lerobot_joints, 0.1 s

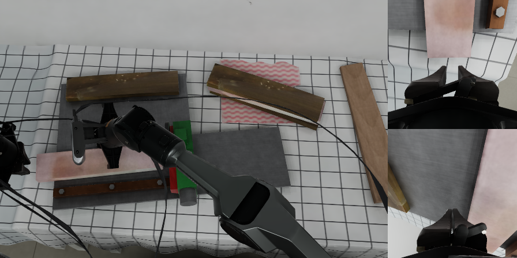R joints 58 151 -144 4 52 -53, 335 257 64, 24 53 -82, -91 -17 -38, 0. L joints 25 96 -54 -7 54 -70, 251 419 65, 1 -8 -100, -98 -20 1, 17. Camera -12 -8 876, 43 6 -90, 8 -100 -2
{"right_j1.pos": 57.7, "right_j2.pos": 150.5, "right_j3.pos": -143.9, "right_j4.pos": 4.3, "right_j5.pos": 51.5, "right_j6.pos": -52.6, "right_grip.pos": 0, "left_j1.pos": 24.8, "left_j2.pos": 96.5, "left_j3.pos": -54.4, "left_j4.pos": -7.3, "left_j5.pos": 53.6, "left_j6.pos": -69.8, "left_grip.pos": 17}

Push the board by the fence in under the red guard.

{"right_j1.pos": 58.1, "right_j2.pos": 152.4, "right_j3.pos": -144.4, "right_j4.pos": 3.3, "right_j5.pos": 49.7, "right_j6.pos": -51.5, "right_grip.pos": 0, "left_j1.pos": 24.7, "left_j2.pos": 97.5, "left_j3.pos": -53.5, "left_j4.pos": -7.5, "left_j5.pos": 51.6, "left_j6.pos": -69.8, "left_grip.pos": 16}
